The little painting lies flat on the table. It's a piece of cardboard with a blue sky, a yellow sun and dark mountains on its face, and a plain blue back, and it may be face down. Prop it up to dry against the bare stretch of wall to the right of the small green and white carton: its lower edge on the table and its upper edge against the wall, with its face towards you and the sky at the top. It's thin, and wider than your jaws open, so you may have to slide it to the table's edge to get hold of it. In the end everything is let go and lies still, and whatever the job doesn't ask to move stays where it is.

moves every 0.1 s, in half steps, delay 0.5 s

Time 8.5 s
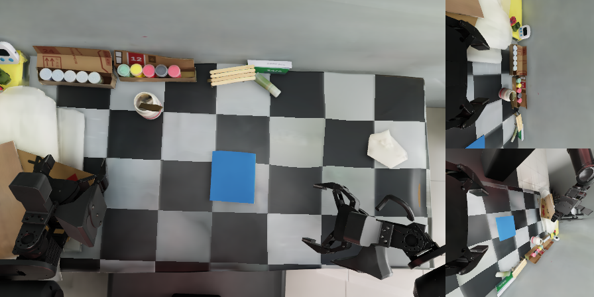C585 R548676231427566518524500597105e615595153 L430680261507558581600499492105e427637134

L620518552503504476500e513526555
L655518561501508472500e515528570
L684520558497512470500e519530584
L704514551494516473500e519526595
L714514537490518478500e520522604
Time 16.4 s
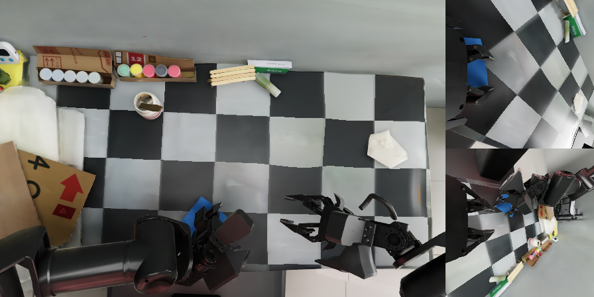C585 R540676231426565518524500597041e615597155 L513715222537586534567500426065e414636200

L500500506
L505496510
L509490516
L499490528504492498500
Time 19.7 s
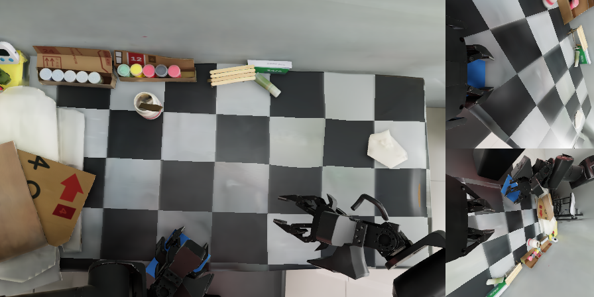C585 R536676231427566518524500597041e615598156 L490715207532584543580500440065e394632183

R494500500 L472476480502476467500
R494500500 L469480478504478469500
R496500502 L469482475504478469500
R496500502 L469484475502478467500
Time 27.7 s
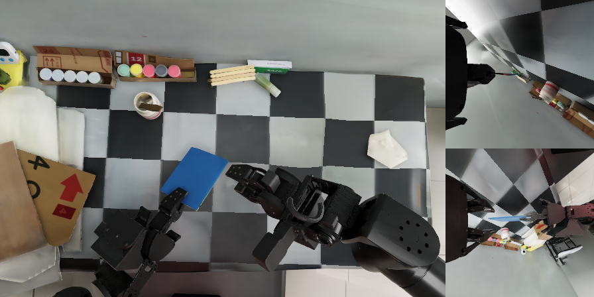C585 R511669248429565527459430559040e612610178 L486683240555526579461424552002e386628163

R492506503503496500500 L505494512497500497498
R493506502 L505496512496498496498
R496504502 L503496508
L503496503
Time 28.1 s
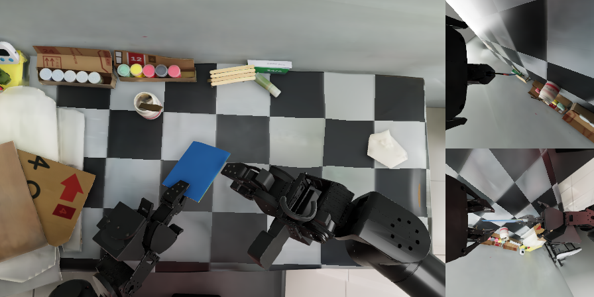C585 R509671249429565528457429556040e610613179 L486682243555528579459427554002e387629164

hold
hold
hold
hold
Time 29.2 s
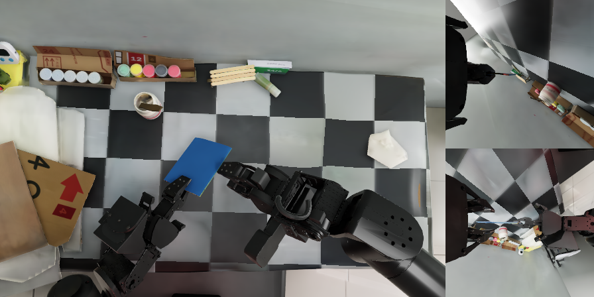C585 R507672250429564528456428554039e608615180 L487681246555528579457429556002e388629165

R499500501500500500494
hold
L499498501503500500538
R501504499 L499498499503500500538
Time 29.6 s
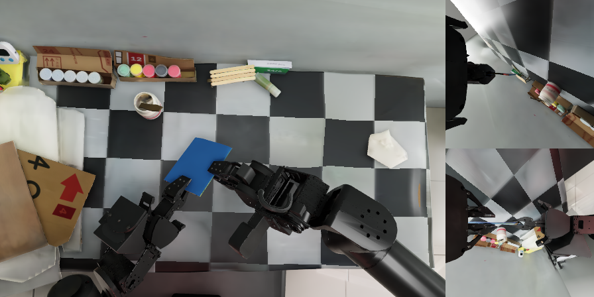C585 R501678252429565528456428554011e603622181 L487681246555528579457429556002e388629165

R525502517499502499498 L494500492500502500529
R549498536497504497498 L489500488499502501511
R558496546498506496498 L491498486
R558498546495510493498 L494496486
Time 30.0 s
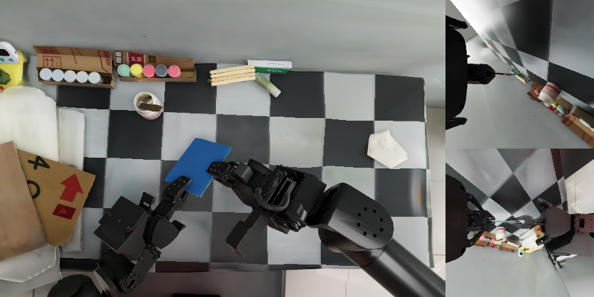C585 R500678252429564528456428554002e602623182 L487681246555528579457429556006e388629165

R559500545491516489498 L491498486
R558500546492518488498 L489498485
R556498545491518489498 L489496485
R561500546489518488498 L492494485
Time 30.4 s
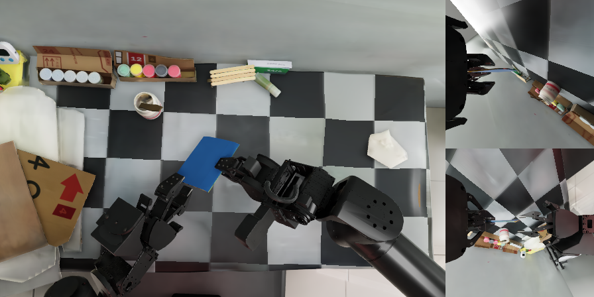C585 R506678256430566527456430556002e604621183 L486680245555528579457428555039e386628164

R559498548489518488498 L492494485
R558498546489518488498 L492496485
R559498548489518488498 L492496485
R556498545491518489498 L492494485
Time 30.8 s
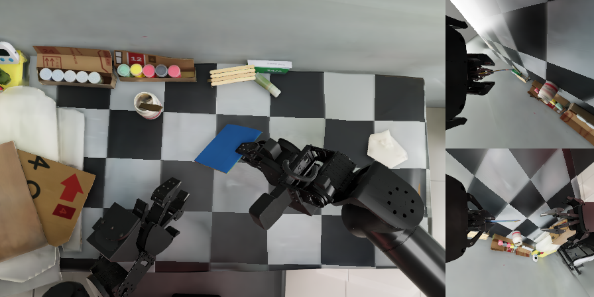C585 R518679264438573529457437565002e606618185 L484680242555528578458429556039e385627163

R556496548492518488498 L491494484
R556498548489518488498 L491496484
R552496547491518489498 L492496485
R554496548491518489498 L497498492
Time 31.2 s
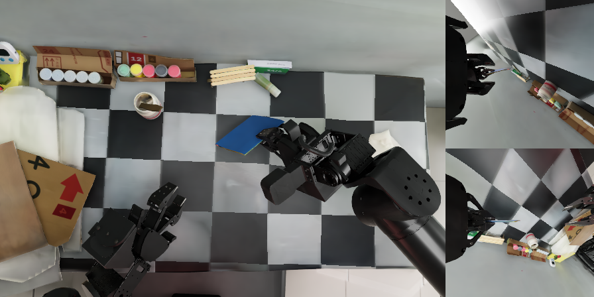C585 R530680272449581529461448576002e606617188 L483679240555528578458428556039e383625162

R556498548489520488498 L498498496
R553498545491518489498
R551498545491518489498
R555500547488520486498
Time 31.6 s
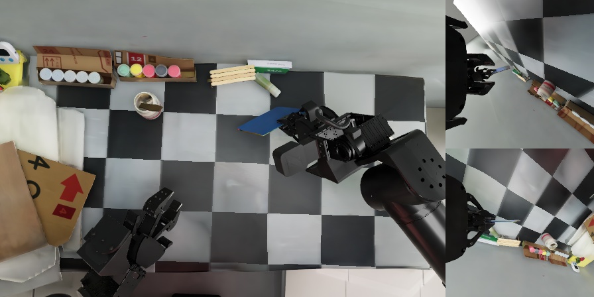C585 R542681280461588528467458584002e605617192 L481678237555528579458428556039e381623161

R549498544489518488498
R551496545491516489498
R555498547489518488498
R552498544491518489498
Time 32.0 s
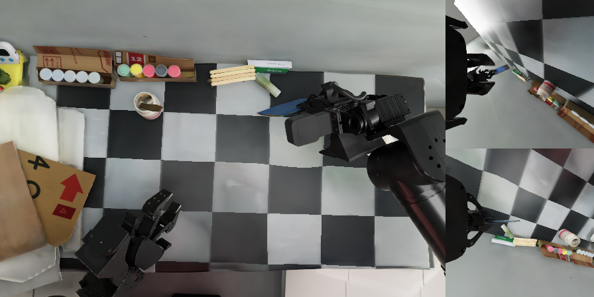C585 R553681289472593525475468591002e604617198 L480678236555528578458428556039e380622160

R548500546491518489498
R549502544489518488498
R542500540491516489498
R523498526497508495498
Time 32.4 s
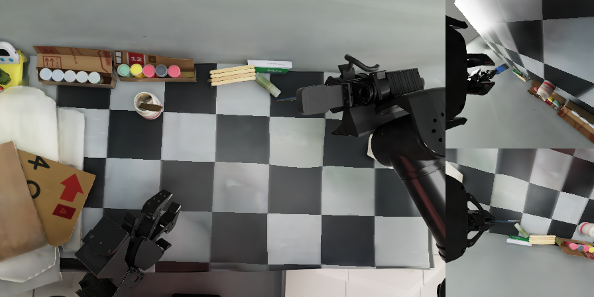C585 R565682296484597519484479596002e600617205 L480678236555528578458429556039e380622160

R508508518497506497498
R504520517496506496498
R504522517496506496498
R502516515497504497498
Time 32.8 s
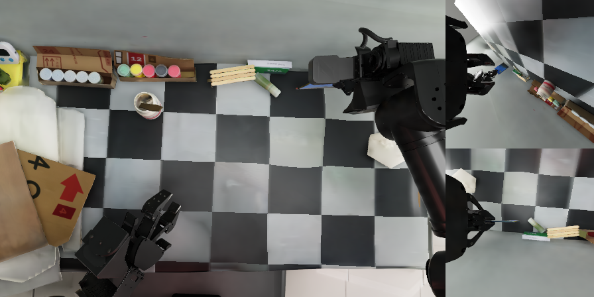C585 R575683304495599512495488599002e596617214 L480677236555528578458428556039e380622160

R502510513500504497498
R500508508
R500510506
R499512504
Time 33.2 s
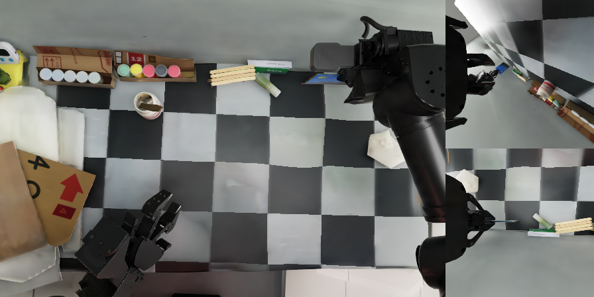C585 R578686308498600509500491600002e592616219 L480677236555528578458428556039e380622160

R499512504
R497510503
R500506503
R499502501
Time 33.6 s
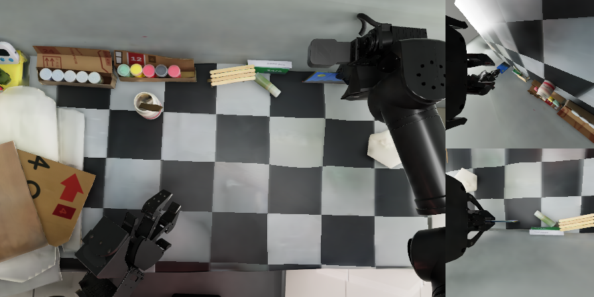C585 R578689309500600508502492600002e589617222 L480677236555528578458428556039e380622160

hold
hold
hold
R499502499500500500518
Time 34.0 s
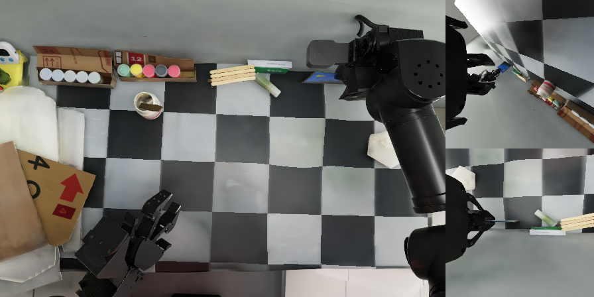C585 R578691310500600508502492600002e588617222 L480677236555528578458428556039e380622160

R499504499500500500518
R499502510510500501514
R500500521521500500500
R504500522525502499500
R505500518525502499500
R504498517523500499500
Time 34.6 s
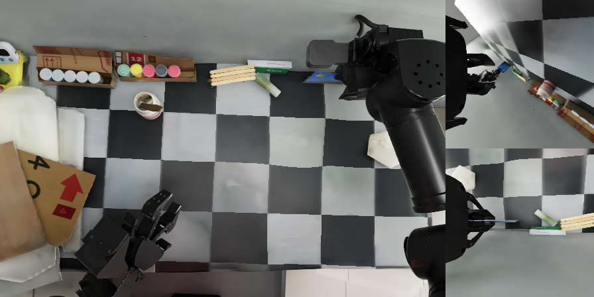C585 R578691310500600508502492600010e588617222 L480677236555528578458428556039e380622160

R505496515520500499500
R505482507511500499500
R506472500
R504464498
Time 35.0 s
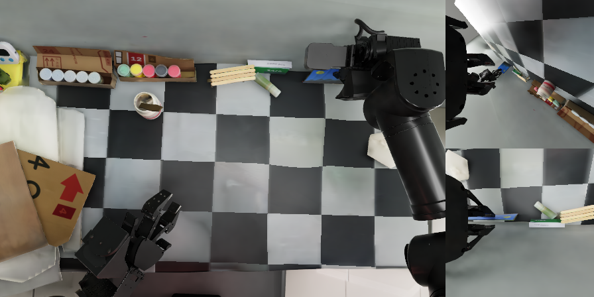C585 R578691315500597524502476597019e589619219 L480677236555528578458428556039e380622160

R504462493
R502458462
R502452435
R498454418
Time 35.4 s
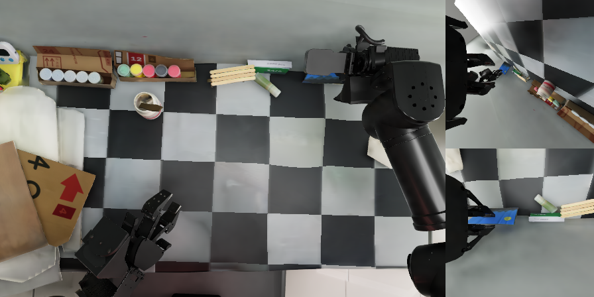C585 R578689317501594534502466594019e591620215 L480677236555528578458428556039e380622160

R498454415
R500472446
R500492482
hold
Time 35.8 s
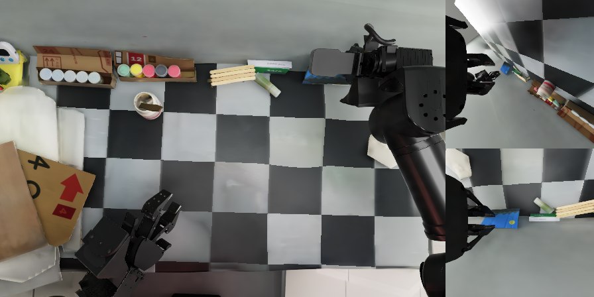C585 R578681312501594535502465594019e596618211 L480677236555528578458428556039e380622160

hold
hold
hold
hold
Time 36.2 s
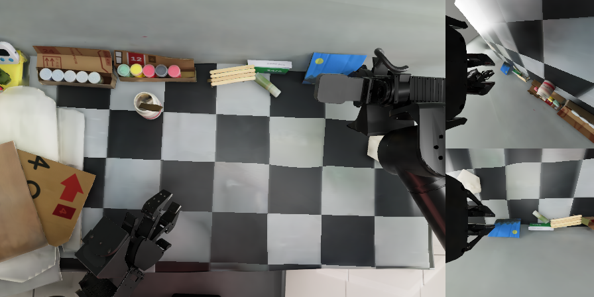C585 R578674300501594535502465594019e604616201 L480677236555528578458428556039e380622160

hold
hold
hold
hold
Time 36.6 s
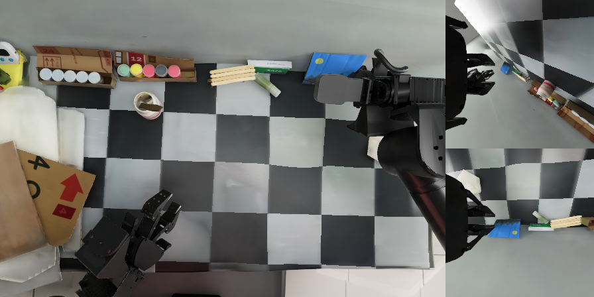C585 R578674299501594534502466594019e604616200 L480677236555528578458428556039e380622160

hold
hold
hold
hold
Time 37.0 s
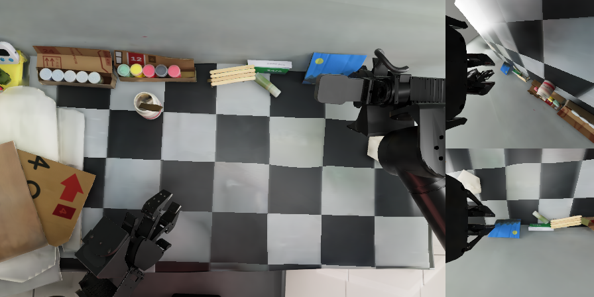C585 R578674299501594534502466594019e604616200 L480677236555528578458428556039e380622160

done
